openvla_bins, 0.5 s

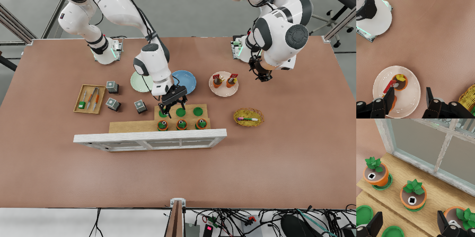R -4 -27 814, 30 73 62, -83 52 -20, 85. L 406 -238 812, 13 4 99, 53 84 -10, 54. Camera 935, -2 -33 -94

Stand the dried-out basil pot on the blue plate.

133 130 129 130 132 131 245 128 128 128 128 128 128 156
